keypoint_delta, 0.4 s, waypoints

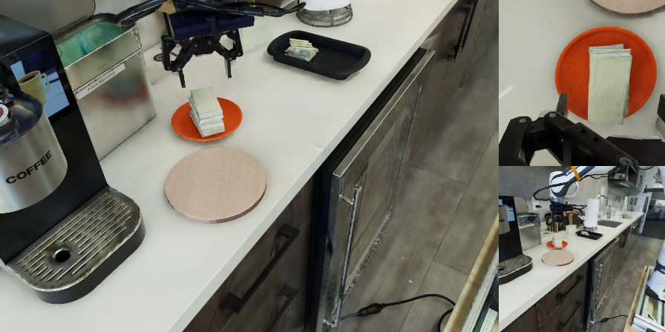R -107 479 762, 1 100 0, -96 0 -29, 88. Camera 790, -3 68 73, 100 5 0

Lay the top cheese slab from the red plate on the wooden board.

R490541511478499493521499508
